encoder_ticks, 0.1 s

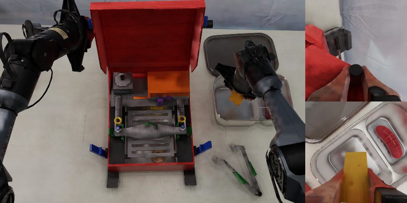R joints 20 127 -103 -7 64 49, 470 -225 94, 17 -12 -98, -57 -82 0, 33. L joints -11 104 -98 -17 39 -85, 509 160 313, 75 -32 -58, 62 3 78, 19. Camera -5 5 985, 44 1 -90, 3 -100 0
2279,3492,874,1964,2771,2604,33,1919,3229,930,1850,2487,1077,19

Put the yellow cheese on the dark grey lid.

2286,3471,853,1949,2802,2613,27,1934,3272,890,1832,2437,1111,12
